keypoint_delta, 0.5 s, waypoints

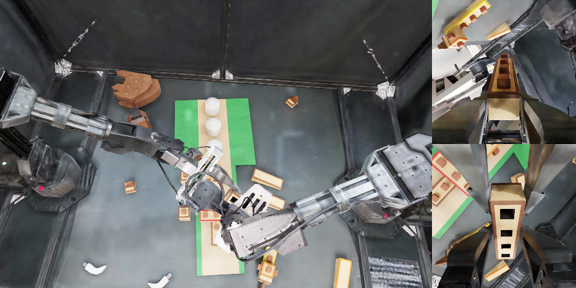R 87 683 164, 18 87 45, 57 -47 67, 31. L 46 665 186, 81 37 -45, 58 -47 66, 31. Camera 867, 1 90 44, 100 -1 0

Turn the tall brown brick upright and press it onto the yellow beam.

R501485503483507490507492512 L499503499480516480516487521
